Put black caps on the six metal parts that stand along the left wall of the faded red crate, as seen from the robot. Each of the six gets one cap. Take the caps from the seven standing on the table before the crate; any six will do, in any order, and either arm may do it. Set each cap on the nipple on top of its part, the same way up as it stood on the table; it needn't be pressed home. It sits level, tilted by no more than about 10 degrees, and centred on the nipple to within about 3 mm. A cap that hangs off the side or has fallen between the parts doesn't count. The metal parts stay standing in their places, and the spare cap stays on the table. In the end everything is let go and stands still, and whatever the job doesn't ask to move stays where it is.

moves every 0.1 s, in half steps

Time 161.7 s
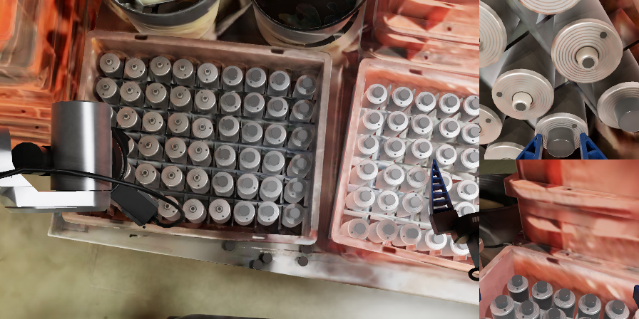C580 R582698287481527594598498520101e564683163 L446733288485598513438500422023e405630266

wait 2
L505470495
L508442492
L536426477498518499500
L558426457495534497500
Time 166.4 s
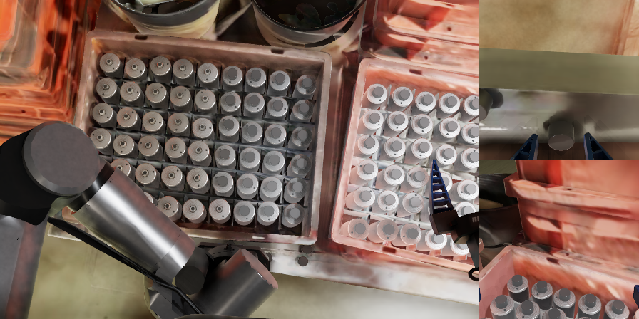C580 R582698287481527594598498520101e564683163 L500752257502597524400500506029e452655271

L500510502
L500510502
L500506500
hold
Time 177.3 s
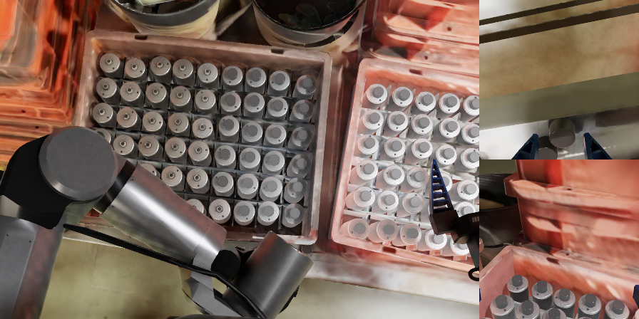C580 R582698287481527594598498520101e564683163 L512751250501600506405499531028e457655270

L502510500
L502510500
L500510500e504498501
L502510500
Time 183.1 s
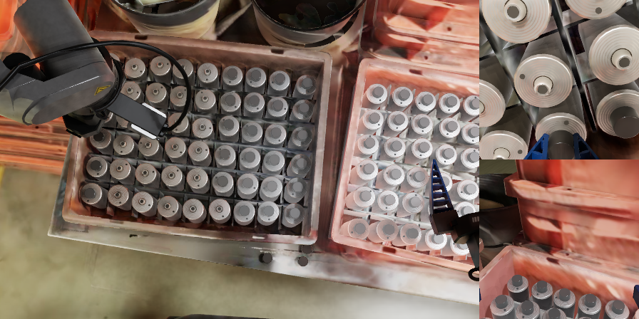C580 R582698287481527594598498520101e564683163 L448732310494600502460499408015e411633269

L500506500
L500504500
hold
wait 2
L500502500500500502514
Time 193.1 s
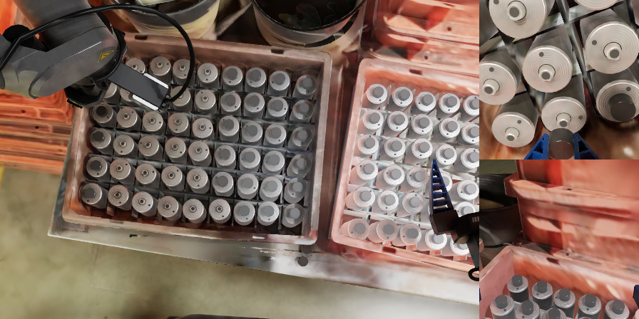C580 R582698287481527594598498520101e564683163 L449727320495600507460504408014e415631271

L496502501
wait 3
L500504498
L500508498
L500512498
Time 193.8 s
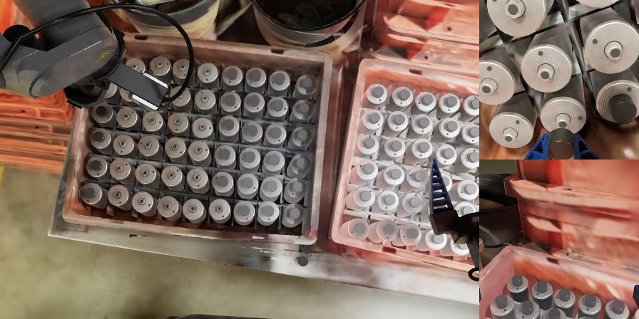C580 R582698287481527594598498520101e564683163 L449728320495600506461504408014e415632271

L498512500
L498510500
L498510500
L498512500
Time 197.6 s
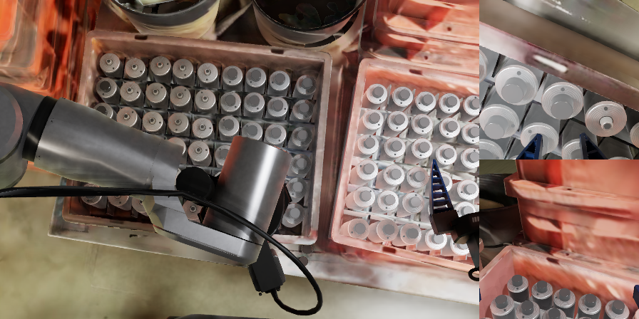C580 R582698287481527594598498520101e564683163 L505724271502600506407504463023e444635277

L584492352502548489500e588522491
L546492407501528494500e555512491
L518496463499512496500e522504497
L505498495
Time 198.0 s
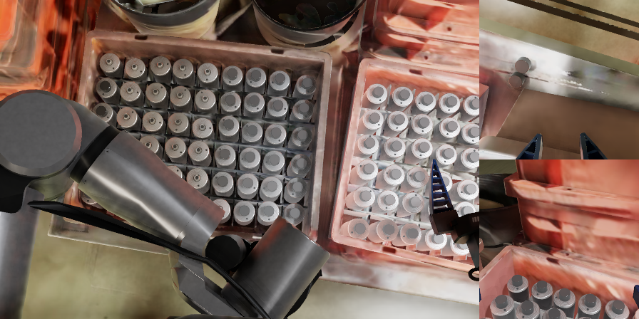C580 R582698287481527594598498520101e564683163 L516723250509599504402510485023e456638276

hold
hold
hold
L506506501500504500500e503508497
L519524504501512498500e504536493
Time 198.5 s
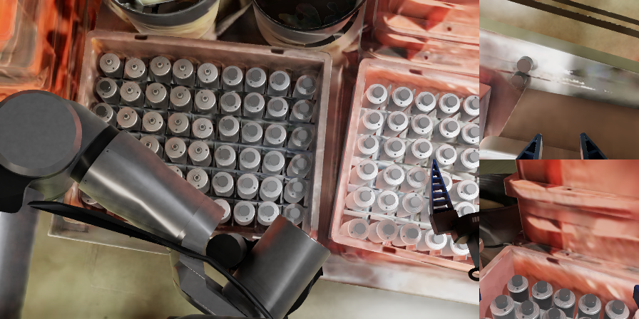C580 R582698287481527594598498520101e564683163 L517723251509599505401510487023e456638276

L534550504504520493500e503568485
L541568500504526493500e502592473
L538580497505530497500e503604462
L535582492508528498500e505602452
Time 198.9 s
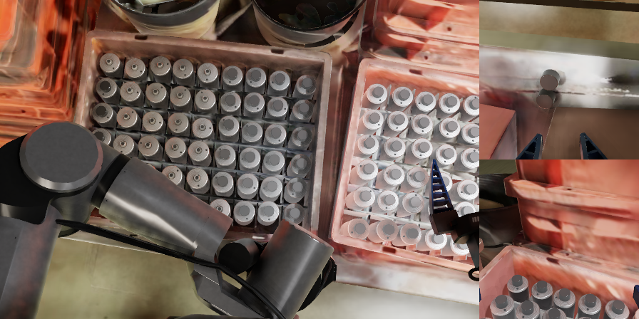C580 R582698287481527594598498520101e564683163 L526737253516598508402515510023e456657269

L525574486508524500500e504590450
L517560484504520501500e501570454
L509538487502512501500e501542469
L502516491e501518487
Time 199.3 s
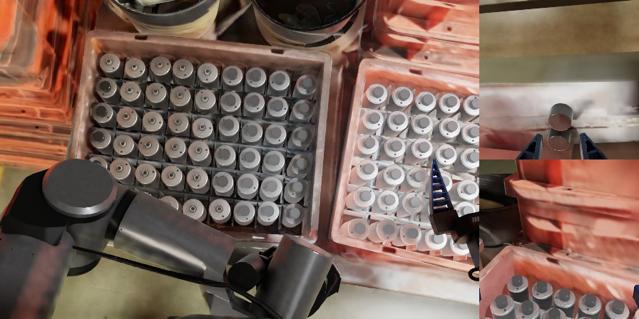C580 R582698287481527594598498520101e564683163 L529748251517598510404514523023e457669262

L501504494
hold
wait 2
L500504500500500500506
L500508500500500500506
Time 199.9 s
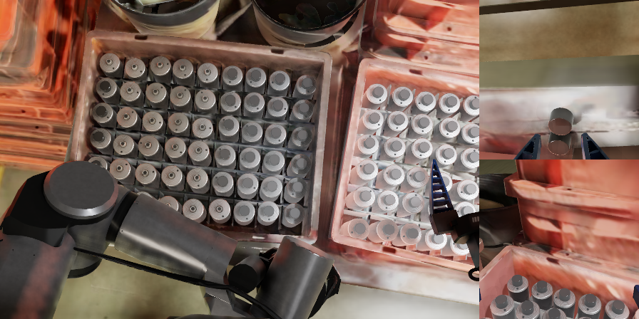C580 R582698287481527594598498520101e564683163 L529748251516598510404514523025e457670261

L502510500e510476514
L502508500e515470519
L501506506
L500508502
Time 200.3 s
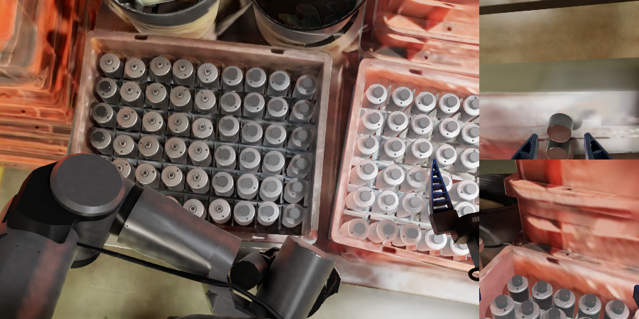C580 R582698287481527594598498520101e564683163 L530750251516598510404514523029e459667263

L502506500
Re500500500 L501504498e497510495
L501506498
Re500500500 L502504500e497508495
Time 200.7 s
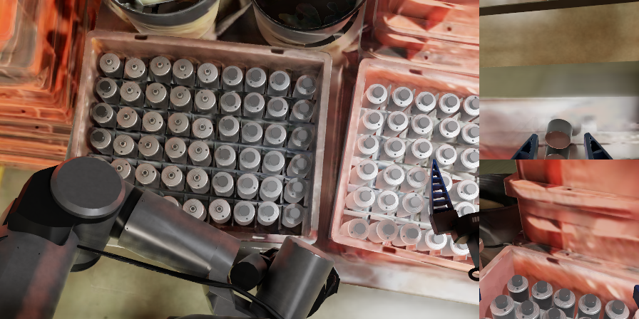C580 R582698287481527594598498520101e564683163 L530751251516598510404514523029e459668263

L502504501
Re500500500 Le500504498
L502504500
Re500500500 L504504499e499504496
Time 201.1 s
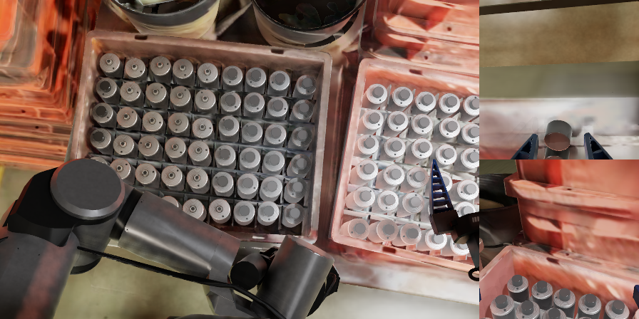C580 R582698287481527594598498520101e564683163 L530752251516598511404513523029e459669262

L504506499
Re500500500 L501502498e499504496
L502504500
Re500500500 Le499504496
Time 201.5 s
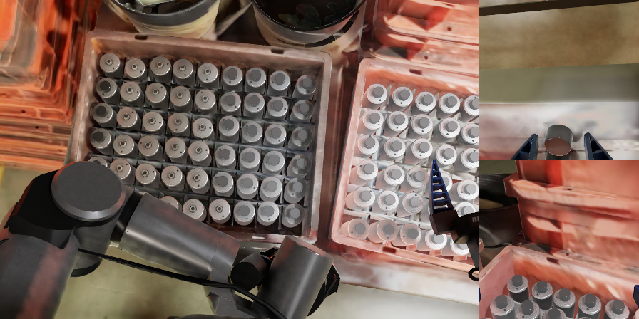C580 R582698287481527594598498520101e564683163 L530753251516598510404513523029e459669261

L502504500
L504504499
L504504499
hold
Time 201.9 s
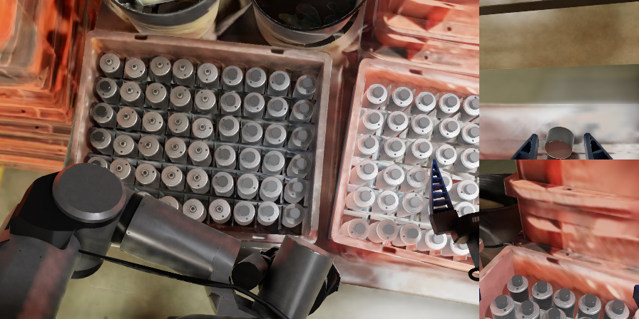C580 R582698287481527594598498520101e564683163 L530754251516598510404514523029e459670261

hold
hold
hold
L500500500500500500471
L500500500500500500471
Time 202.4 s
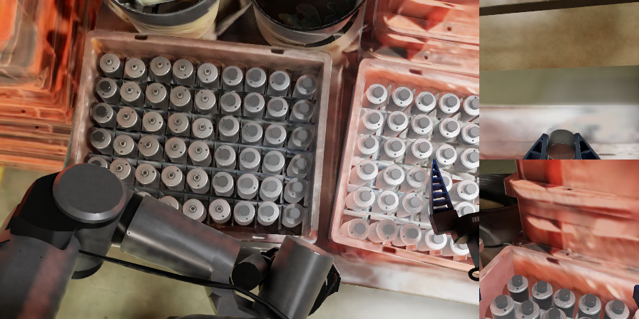C580 R582698287481527594598498520101e564683163 L530754251516598510404514523016e459670261

L500500500500500500485
L500500500500500500485
L500500500500500500485
L498468499
L495436497
L478410503498484500490e493442541
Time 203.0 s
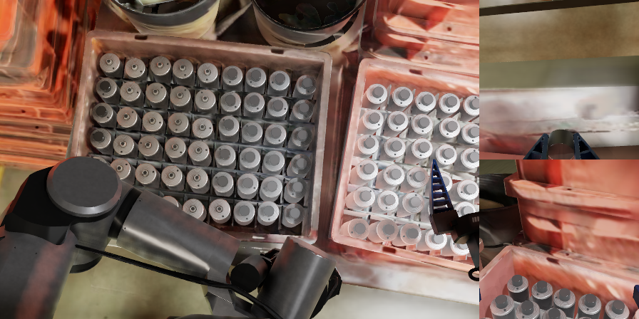C580 R582698287481527594598498520101e564683163 L530748250516598510404513523015e458668263

L461400507496468501490e488432546
L456396515499466502490
L457398510497466503490
L460410532499466502490e486398543
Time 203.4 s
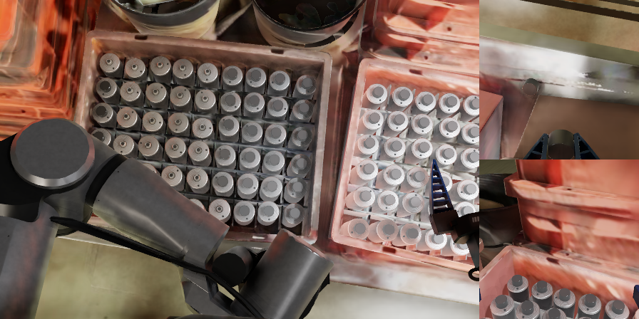C580 R582698287481527594598498520101e564683163 L519725252511599509401511494015e455653272

L460418565506466501490e473400535
L478452546506480501490
L495484515
hold
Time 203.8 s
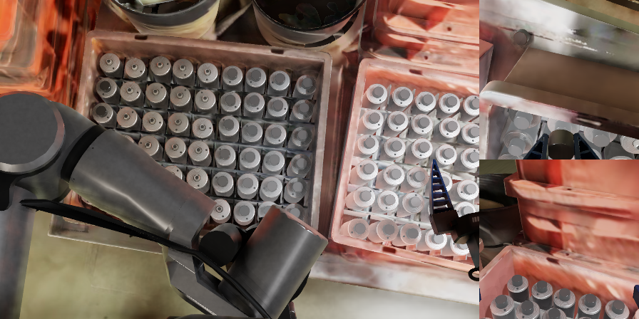C580 R582698287481527594598498520101e564683163 L515717259509599513402511483015e452642275

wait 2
L494504516498498500490e490496502
L473518560497488505490e464492505
L442534619498474507490e436486507
L404544665498462507490e408480503
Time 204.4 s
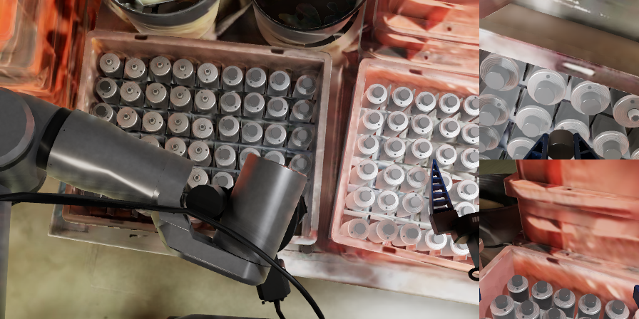C580 R582698287481527594598498520101e564683163 L508722276505599512404508472015e443639276

L361542700499454504490e392474497
L320532712504452501490e386470486
L292516704510452500490e392470479
L284502673515456501490e407472473
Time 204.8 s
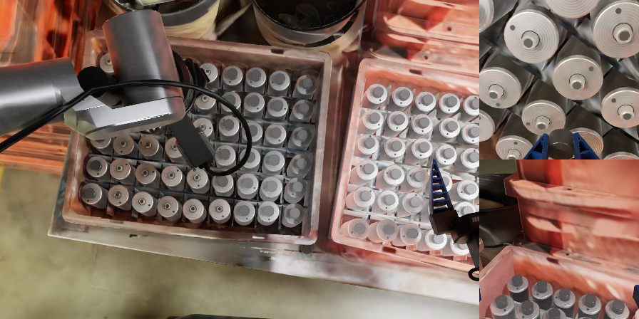C580 R582698287481527594598498520101e564683163 L471727318500599517418510444015e422634274

L309490630515466503490e428476474
L375490571509480502490e457486482
L450496524504492501490e484496492
L492502502
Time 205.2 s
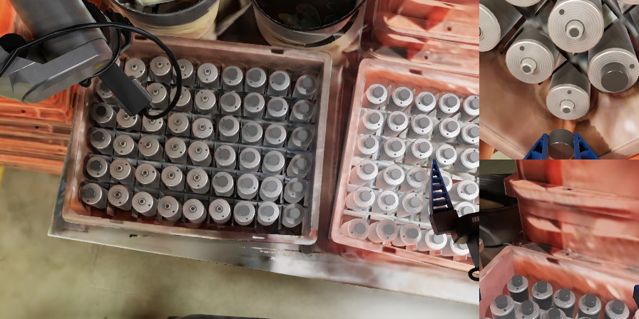C580 R582698287481527594598498520101e564683163 L450725331497597523425513435015e413631270

hold
hold
hold
L500506500
L500508500
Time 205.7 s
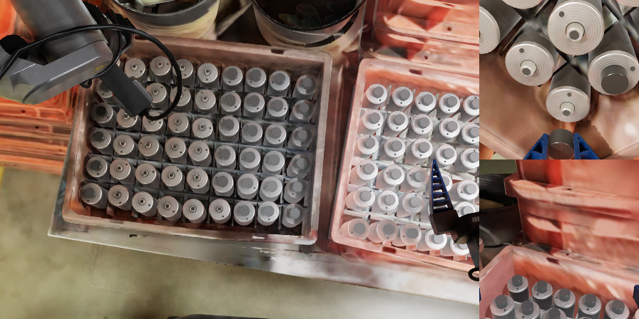C580 R582698287481527594598498520101e564683163 L450726331497597523425513435015e413631270

L500510500
L498510500
L498510500
L500510500
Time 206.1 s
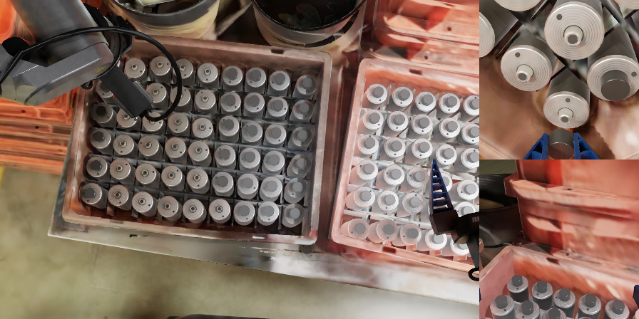C580 R582698287481527594598498520101e564683163 L449728331497597523426513434015e414632270

L500510500
L500510500
L498510500
L500510500
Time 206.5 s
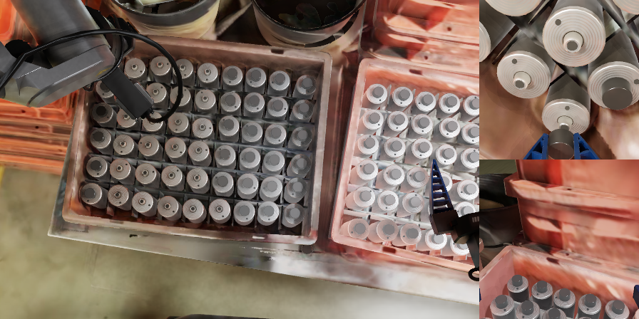C580 R582698287481527594598498520101e564683163 L450729331497597523426513434015e414633270

L500506500
L500506500
L498508500
L500512500
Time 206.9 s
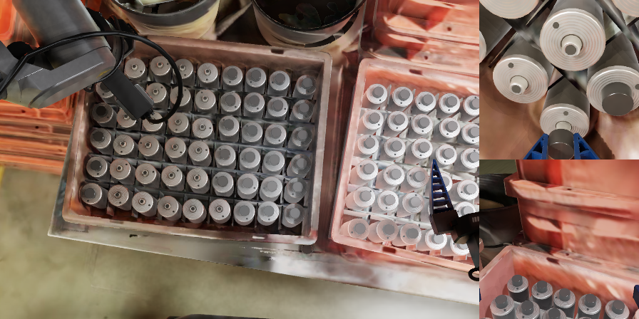C580 R582698287481527594598498520101e564683163 L449731331497597523426513434015e414634271

L500510500
L500510500
L498510500
L500506500
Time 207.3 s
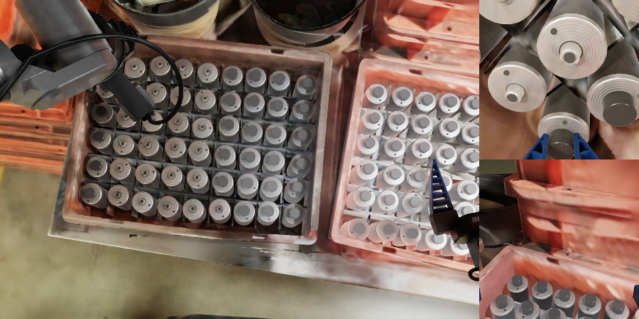C580 R582698287481527594598498520101e564683163 L449733331497597523426513434015e415635271

hold
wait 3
L500500500500500500514
L500500500500500500507
hold
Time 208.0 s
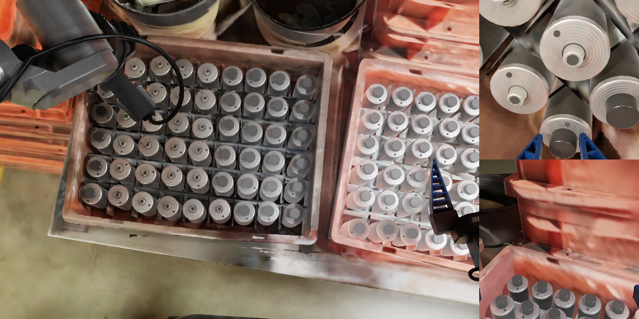C580 R582698287481527594598498520101e564683163 L450733331497597523425513435022e415635271

hold
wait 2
L498472492
L501442485
L507428470496494499500
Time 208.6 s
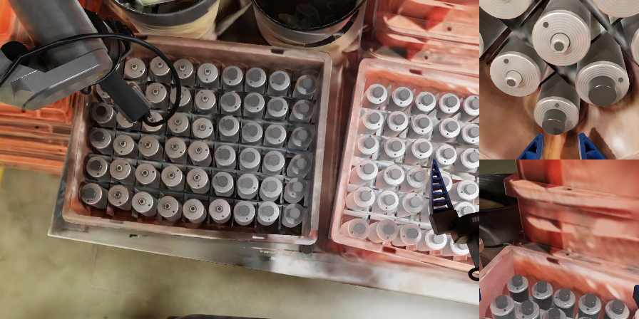C580 R582698287481527594598498520101e564683163 L449726328496598521426511433022e412631270

L513430450491490498500
L513430441489490498500
L513430441489490498500
L513430443489490498500
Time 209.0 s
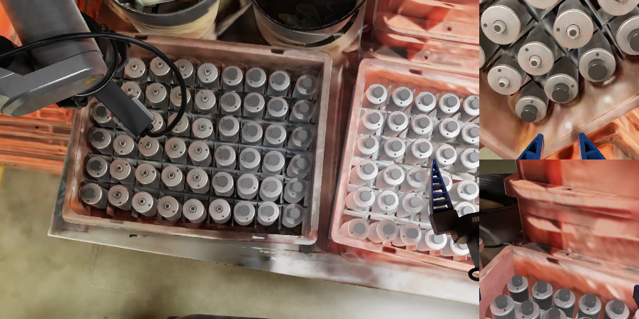C580 R582698287481527594598498520101e564683163 L450712315494599512432505427022e409622267

L513432441489490498500
L513430441489490498500
L511430442489490498500e494442485
L509458469496496499500e500458490
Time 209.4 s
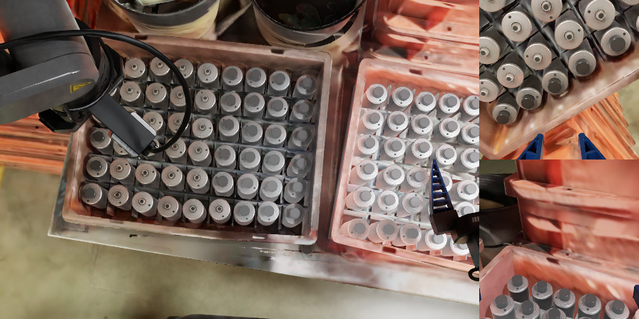C580 R582698287481527594598498520101e564683163 L452700304494600504438499422022e407614265

L503486495
hold
hold
hold
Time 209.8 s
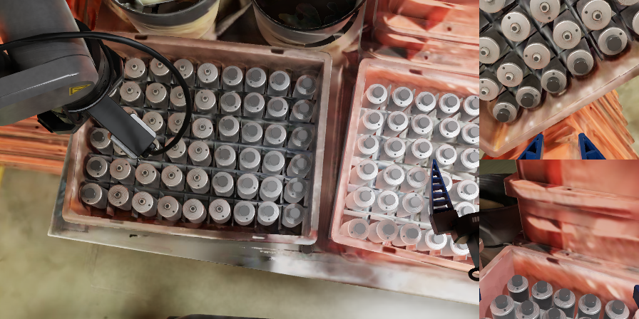C580 R582698287481527594598498520101e564683163 L452699303494600504437499422022e407612265

hold
hold
hold
hold
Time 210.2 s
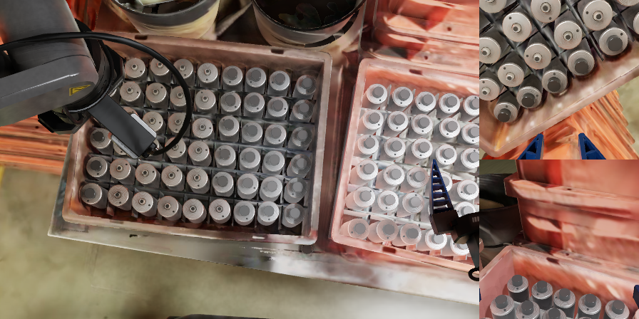C580 R582698287481527594598498520101e564683163 L453699303494600504438500422022e407612264

hold
hold
hold
hold
